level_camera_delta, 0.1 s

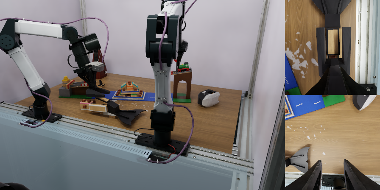R 138 248 998, 8 96 26, 93 2 -37, 32. L -234 353 1035, 33 94 -13, -40 1 -92, 11. Camera 503, 0 37 93, 100 0 0

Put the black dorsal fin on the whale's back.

R500500500500500500501 L503506501500500501489
